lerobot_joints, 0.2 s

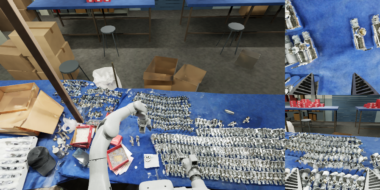R joints -128 4 8 -164 5 -18 6, 341 -263 201, 93 -1 -36, -1 -100 0, 119. L joints -57 5 135 -63 7 -47 -36, 550 -4 103, 9 -8 -99, 23 97 -6, 70. Camera -47 42 1301, 63 -3 -77, -8 -100 -3
{"right_j1.pos": -127.7, "right_j2.pos": 4.2, "right_j3.pos": 7.9, "right_j4.pos": -163.9, "right_j5.pos": 4.7, "right_j6.pos": -17.5, "right_j7.pos": 5.6, "right_grip.pos": 99, "left_j1.pos": -57.1, "left_j2.pos": 4.7, "left_j3.pos": 134.6, "left_j4.pos": -63.3, "left_j5.pos": 6.6, "left_j6.pos": -46.6, "left_j7.pos": -35.7, "left_grip.pos": 58}

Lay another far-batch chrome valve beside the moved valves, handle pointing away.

{"right_j1.pos": -127.7, "right_j2.pos": 4.2, "right_j3.pos": 7.9, "right_j4.pos": -163.9, "right_j5.pos": 4.7, "right_j6.pos": -17.5, "right_j7.pos": 5.6, "right_grip.pos": 99, "left_j1.pos": -56.4, "left_j2.pos": 5.4, "left_j3.pos": 133.3, "left_j4.pos": -66.4, "left_j5.pos": -0.5, "left_j6.pos": -35.8, "left_j7.pos": -41.8, "left_grip.pos": 60}
